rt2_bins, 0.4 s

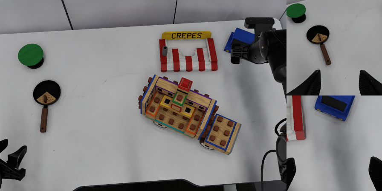R 467 -361 174, 39 -13 -91, -14 -99 8, 90. L 224 296 207, 70 -27 -66, -37 -93 0, 46. Camera 24 -13 940, 40 -2 -92, -6 -100 0

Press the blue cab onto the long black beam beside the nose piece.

0 163 119 108 132 120 98 26 128 128 128 128 128 128 136
